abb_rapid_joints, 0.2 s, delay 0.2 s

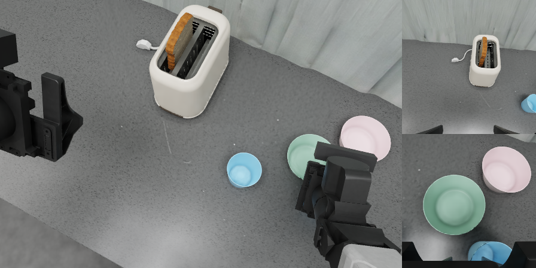R joints 12 113 58 -2 12 4, 407 -199 76, 57 -9 -82, 4 -99 13, 42. L joints -1 71 72 -42 0 0, 335 249 345, 76 -2 -65, -2 -100 1, 73. Camera 249 6 731, 31 11 -94, 33 -94 0
T_ROB_R: MoveAbsJ [12.2,113.1,58.5,-2.1,11.9,4.2], vmax, fine, tool0;
T_ROB_R: g_MoveTo 42.2;
T_ROB_L: MoveAbsJ [-1.0,71.1,72.1,-41.6,0.4,-0.2], vmax, fine, tool0;
T_ROB_L: g_MoveTo 72.8;

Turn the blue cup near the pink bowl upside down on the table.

T_ROB_R: MoveAbsJ [11.8,113.1,57.4,-1.6,11.5,3.8], vmax, fine, tool0;
T_ROB_R: g_MoveTo 0.0;
T_ROB_L: MoveAbsJ [0.6,72.5,70.8,-40.6,5.9,-4.7], vmax, fine, tool0;
T_ROB_L: g_MoveTo 73.6;
